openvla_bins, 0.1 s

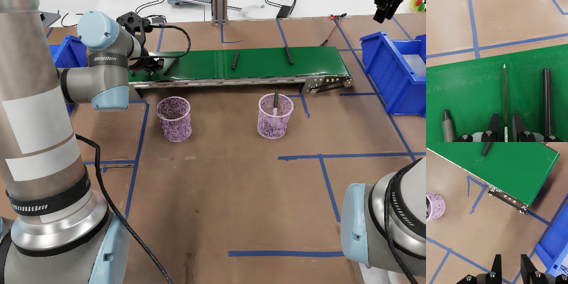R 379 -281 622, 0 59 80, 85 -42 31, 23. L -190 -228 870, 15 -2 99, 98 13 -14, 17. Camera 614, -3 -63 -78

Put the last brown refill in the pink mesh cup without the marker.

128 128 128 128 128 128 64 128 128 128 128 128 128 0
